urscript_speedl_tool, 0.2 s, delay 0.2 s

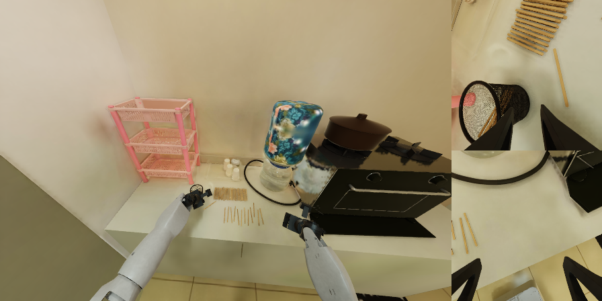R 371 664 327, 25 79 56, 89 3 -45, 89. L -151 751 531, 23 75 62, 42 50 -76, 30. Base. Camera 853, 1 56 83, 100 -2 0

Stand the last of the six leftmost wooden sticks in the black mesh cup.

speedl(in_tool([0.000, 0.000, 0.000, 0.00, 0.00, 0.00]), a=5) # right
rq_move(3) # right
speedl(in_tool([-0.073, 0.084, 0.054, -0.14, 0.30, -0.29]), a=5) # left
rq_move(166) # left
set_base([0.000, 0.000, 0.00])
